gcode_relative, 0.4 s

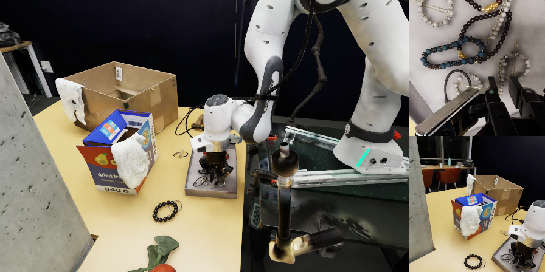R 496 119 31, 0 0 -100, -94 33 0, 21. Camera 404 752 683, 17 -80 -57, -98 -21 0

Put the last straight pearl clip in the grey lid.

G91 G1 X29.8 Y-24.5 Z41.9 A0.2 B0.1 C4.2 S20.9
